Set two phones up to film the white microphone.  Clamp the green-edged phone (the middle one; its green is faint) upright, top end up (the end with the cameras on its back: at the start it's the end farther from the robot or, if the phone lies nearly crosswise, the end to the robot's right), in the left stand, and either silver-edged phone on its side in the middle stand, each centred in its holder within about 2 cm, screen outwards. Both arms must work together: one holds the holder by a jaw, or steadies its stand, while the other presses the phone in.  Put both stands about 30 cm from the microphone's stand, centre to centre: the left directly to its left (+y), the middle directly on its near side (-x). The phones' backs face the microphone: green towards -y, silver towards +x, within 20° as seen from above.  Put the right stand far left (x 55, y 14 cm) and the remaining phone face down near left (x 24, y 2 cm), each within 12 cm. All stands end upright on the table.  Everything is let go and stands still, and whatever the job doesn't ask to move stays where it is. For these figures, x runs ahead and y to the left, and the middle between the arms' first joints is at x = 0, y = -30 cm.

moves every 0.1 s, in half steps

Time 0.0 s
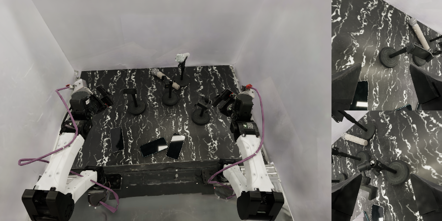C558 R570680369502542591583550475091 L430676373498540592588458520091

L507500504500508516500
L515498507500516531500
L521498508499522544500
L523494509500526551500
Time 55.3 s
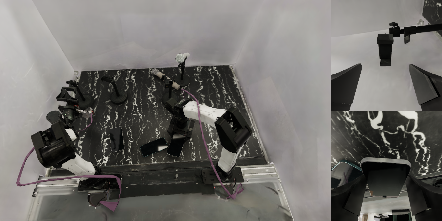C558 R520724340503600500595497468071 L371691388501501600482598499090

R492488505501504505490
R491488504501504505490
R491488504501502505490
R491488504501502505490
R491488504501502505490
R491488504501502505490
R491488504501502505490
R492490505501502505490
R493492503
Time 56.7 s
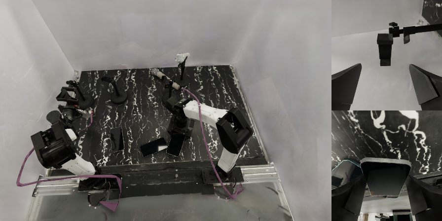C558 R519722341501600503595500467071 L372690387501502600483598498090

R495478504522482511490 L565506485483520482500
R496480502526474511490 L581512486478528478500
R501490503530468509490 L595528489469534470500
R504502505525472506490 L587538491469530470500
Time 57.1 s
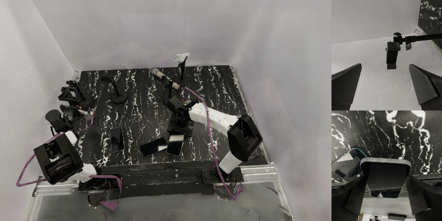C558 R518716340492599513597511477071 L381687384510508599487599493090

R504494509531468507490 L594526487469532470500
R499488518537466508490 L596520488467534469500
R498496515532472505490 L578522491471528471500
R497490517535470507490 L585512490471530471500
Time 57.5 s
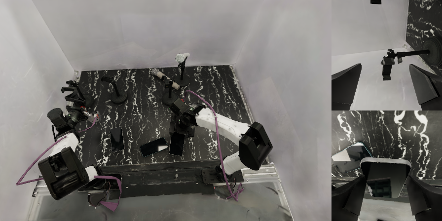C558 R518712340484596524598518491071 L392688380522517596495598483090

R495488520537468508490 L590508486469530470500
R497496521534472506490 L579508489472528474500
R490488520534470509490 L589502484471530471500
R485486521535468512490 L592506478469532470500
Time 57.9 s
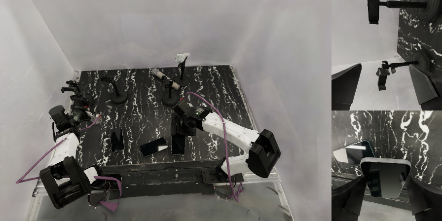C558 R518708340476591534597524506071 L403689377534525591501596473090

R487492518532474510490 L583508482473528472500
R484486516531470514490 L592502478471530471500
R477480512534466518490 L596500476467532469500
R476486513527470516490 L584498481473528472500
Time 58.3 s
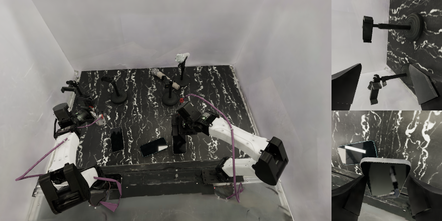C558 R518705339466585540594528520071 L414689374546532583506592461090

R478482517532470517490 L592494476471530471500
R478478524535468516490 L595498471467530469500
R481486524531474514490 L585496474473528472500
R484478527535474516490 L591496473469530470500
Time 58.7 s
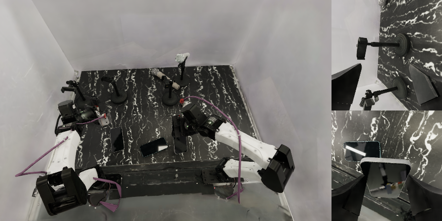C558 R517701339456578545589530534071 L425690371558536573509586450090

R483472532540472519490 L596500469464530467500
R484478530535476516490 L584498476469528470500
R481472528539474516490 L590500475466530468500
R476466528541470518490 L591508473461530467500
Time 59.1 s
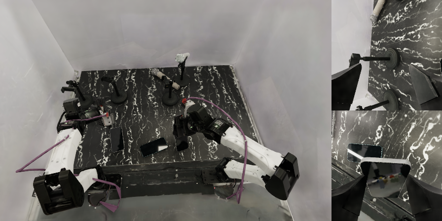C558 R518698340447569549583531546071 L436690367568538562511579440090

R476474525535474516490 L582504477465528472500
R477468526538472518490 L591498473465530469500
R475464527543470519490 L593494470463530468500
R476470525539474516490 L584494473466526470500
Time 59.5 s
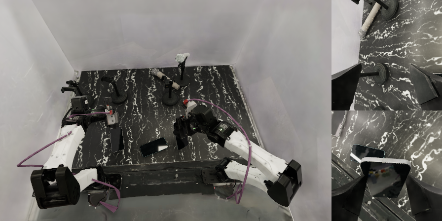C558 R518695340438560550576529559071 L447691363578539549510569429090

R475464522541470518490 L589486476469528470500
R474456524544468520490 L591478480472530469500
R477464523538472518490 L581476486479528473500
R477460523541470520490 L587474483478530470500
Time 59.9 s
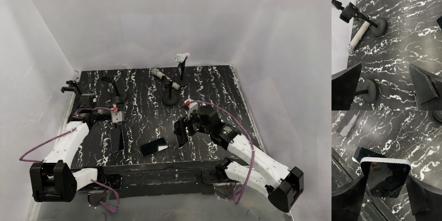C558 R517691341429551549567526570071 L458691359586536536508560420090

R474456520544468520490 L591476477474530470500
R475462518541470518490 L581476478477528472500
R476456516544468520490 L586482473471530471500
R476452516546466521490 L587484471468530472500
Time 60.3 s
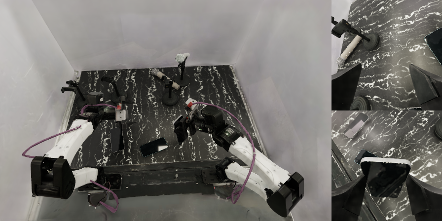C558 R516687341421541546557521580071 L468690356592530524505551414090

R478458517543472519490 L579488473472530474500
R479454515546470521490 L585494467467532473500
R480450514549466520490 L585496463464532471500
R481456512544470517490 L575498464468530476500
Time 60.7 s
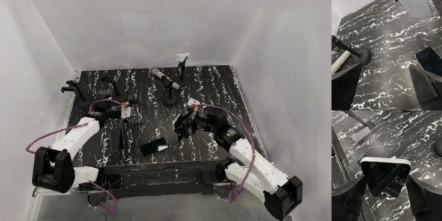C558 R516683341414530541546514588071 L479689352597522510500541409090

R481460516545468518490 L574502463467530478500
R478466517545464518490 L569498467468528479500
R480466514549460520490 L573498464468530479500
R483460513550458521490 L575500461468532479500
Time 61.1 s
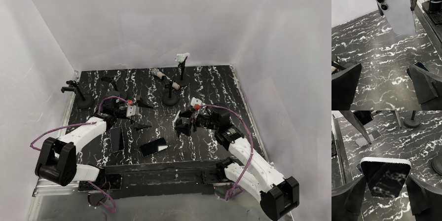C558 R515679343407518532534505594071 L489688348599514498494530405090

R483452509556458524490 L573498464470532480500
R484452504557458522490 L567496466474530482500
R487456499550466518490 L551494470479524485500
R480462502543476514490 L542490481486516489500
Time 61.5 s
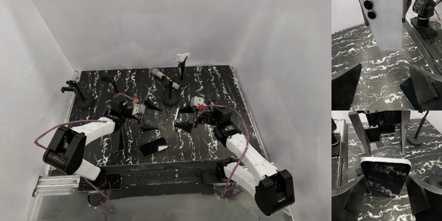C558 R513674344402506519519493598071 L498687345599505487486521403090

R476470504533484511490 L537488489491510492500
R473478510527492509490 L536494494493506496500
R472480511524494507490 L536498498494504499500
R476478513521498508490 L532498505
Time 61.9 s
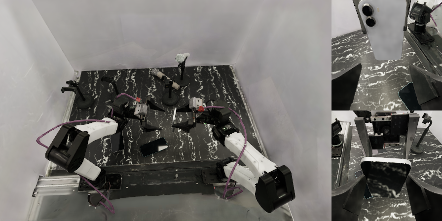C558 R510673342401503513513488599071 L501686343599502484484521403090

R480478518521500508490 L532498510496500500500
R485476521519504507490 L526498511
R491480518517504506490 L517498506
R499482513515502507490 L508498502
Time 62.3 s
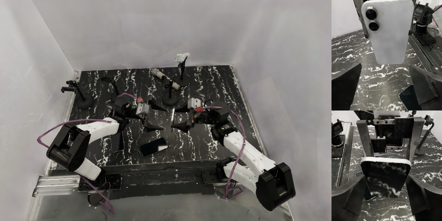C558 R508673342401503512512488599071 L503686344599502485485520403090

R499484513513502505490 L506498501498504499500
R499484513515502507490 L506498501
R499482513515502507490 L507500500
R499484513515502507490 L507500500
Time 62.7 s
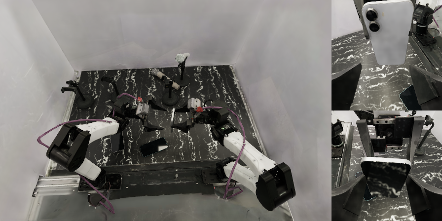C558 R508673342401503512512488599071 L503685344599502486485521403090

R499482513515502507490 L507502500
R501482514515502507490 L507502500
R501484514515502507490 L508502498
R500484516515504507490 L508504498495504501500
R499484513515502507490 L507504500495504501500
R499484513513502505490 L507502500
R499484513513502505490 L507504500
R499484513513502505490 L507504500
R499484513513502505490 L507502500
R499484513515502507490 L507502500
R485482517514502504490 L508502498496504500500
R473480521515502502490 L507504500496504500500
R464472525519502504490 L507504500
R460466532522504506490 L507506500496504502500
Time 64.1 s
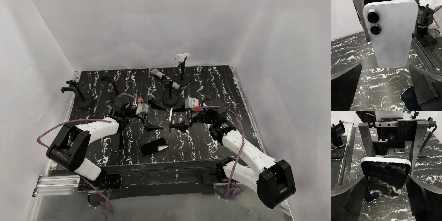C558 R505672341400503510509488599071 L503684344599501486486522403090

R463464534525508508490 L508508498495504501500
R466460533529508510490 L508508498495504501500
R476464528524508510490 L507508500495504501500
R487472522520506510490 L507508500495504501500
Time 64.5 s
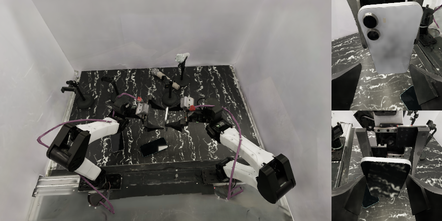C558 R501671342401503510510486599071 L503685344599501486486522403090

R496480519515504507490 L507508500495504501500
R497484512510502506490 L508508498495504501500
R497484512510502506490 L507508500495504501500
R497484512510502506490 L507506500496504502500
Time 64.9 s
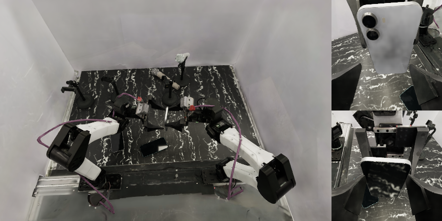C558 R501671342401503510510486599071 L503685344599501486486521403090

R497484512511502504490 L504506500
R497484512511502504490 L504506500
R497484512511502504490 L504506500
R497484512511502504490 L506506501
R497484512510502506490 L506506501
R497484512510502506490 L506506501
R497486512510502506490 L506504501
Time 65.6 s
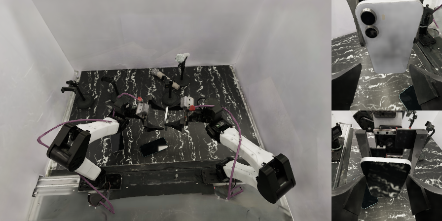C558 R501670343401502510510485598071 L503685344599501486486520403090

R498488511509502505490 L506502501
R498490511508502502490 L504502500
R499492509508502502490 L506502501
R499492509505502503490 L506502501
R499494509505502503490 L506502501
R499492509505502503490 L506502501
R499494509505502503490 L506502501
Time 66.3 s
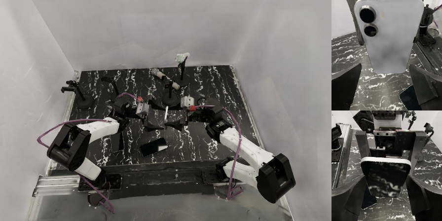C558 R501670343401501510510484598071 L503685344599501485485520403090

R499494509505502503490 L504502500
R499494509508502502490
R499494509508502502490
R499494509505502503490
